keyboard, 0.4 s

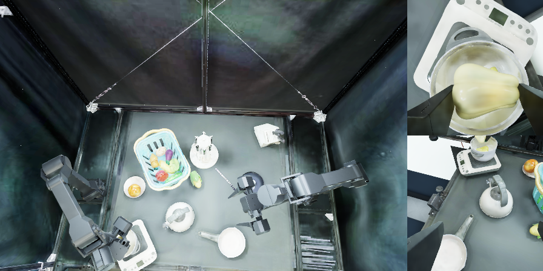R 108 910 102, -74 64 -21, -27 -1 96, 86. L -324 1087 -8, 18 98 -11, -51 0 -86, 54. Camera 1218, 0 92 38, 100 0 0

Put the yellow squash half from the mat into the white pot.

L> d1 f31 w4 e1 x41
